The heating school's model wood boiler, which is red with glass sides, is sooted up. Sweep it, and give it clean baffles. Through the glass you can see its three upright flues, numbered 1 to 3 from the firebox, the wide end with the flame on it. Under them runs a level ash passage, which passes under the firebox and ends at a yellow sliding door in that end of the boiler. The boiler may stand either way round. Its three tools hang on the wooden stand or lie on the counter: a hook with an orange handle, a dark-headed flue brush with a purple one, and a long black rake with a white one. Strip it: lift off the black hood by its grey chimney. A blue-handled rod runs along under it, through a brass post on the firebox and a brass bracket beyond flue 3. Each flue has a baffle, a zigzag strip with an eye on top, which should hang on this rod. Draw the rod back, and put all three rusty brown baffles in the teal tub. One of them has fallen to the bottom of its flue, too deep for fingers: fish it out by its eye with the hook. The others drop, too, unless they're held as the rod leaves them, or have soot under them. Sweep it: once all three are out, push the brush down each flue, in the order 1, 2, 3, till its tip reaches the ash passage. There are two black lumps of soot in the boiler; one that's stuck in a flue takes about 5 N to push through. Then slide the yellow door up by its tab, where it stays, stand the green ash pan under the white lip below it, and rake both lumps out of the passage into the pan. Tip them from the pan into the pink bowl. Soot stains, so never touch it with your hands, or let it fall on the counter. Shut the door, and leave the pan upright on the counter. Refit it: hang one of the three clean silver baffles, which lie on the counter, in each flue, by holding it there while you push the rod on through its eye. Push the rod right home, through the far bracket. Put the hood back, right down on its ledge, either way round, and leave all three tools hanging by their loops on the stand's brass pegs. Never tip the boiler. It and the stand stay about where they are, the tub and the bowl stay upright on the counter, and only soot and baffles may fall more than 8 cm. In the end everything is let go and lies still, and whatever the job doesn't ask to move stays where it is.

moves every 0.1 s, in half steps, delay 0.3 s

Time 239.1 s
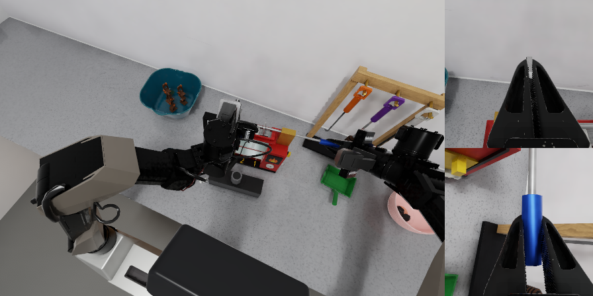C565 R572630317449553568520431569015 L509608334527509596596501473004

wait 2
L500508500
L498516501
L498524501
L498530501
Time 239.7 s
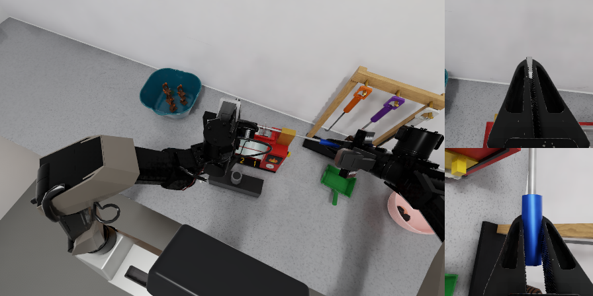C565 R572630317449553568520431569015 L509607335526509596596500474004

L500528500
L500524500
L500520500
L502520499
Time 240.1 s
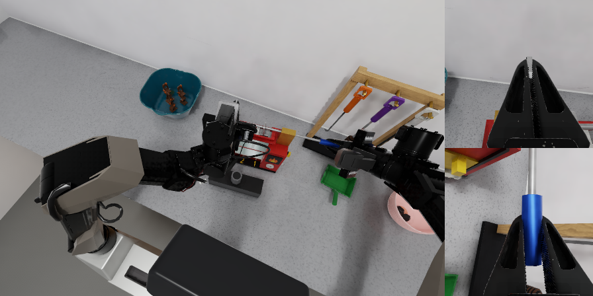C565 R572630317449553568520431569015 L509610335526508596597499474004

L502522499
L499518498
L499512498
L500506500
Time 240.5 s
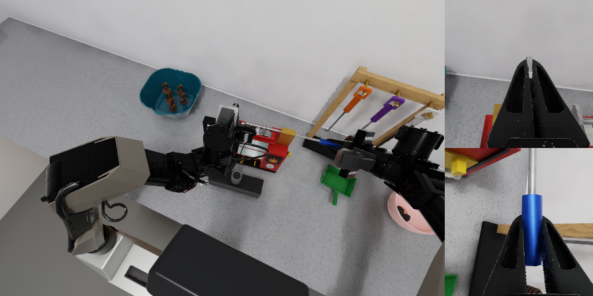C565 R572630317449553568520431569015 L509613335526508596597499474004

L502504499
hold
hold
hold
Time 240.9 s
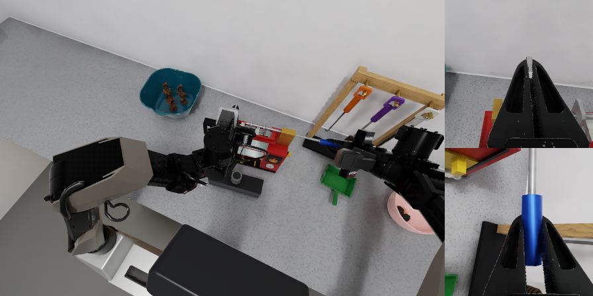C565 R572630317449553568520431569015 L509615335526508596597500474004

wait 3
L500518500
L500536500
L500552500
L501556502
R480502505 L501538502
R461502511 L501518502
R449502514 L501506502
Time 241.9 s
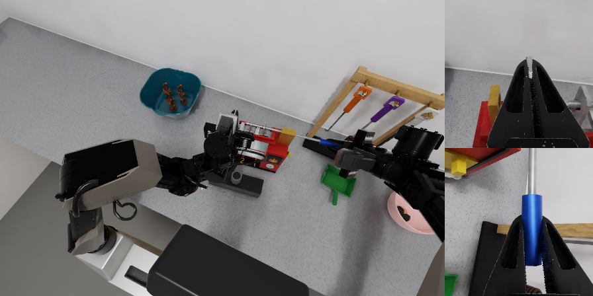C565 R572630317449553568520431569015 L509620335526508596596499474004

R455504512
R471504509
R477504506
R477502506
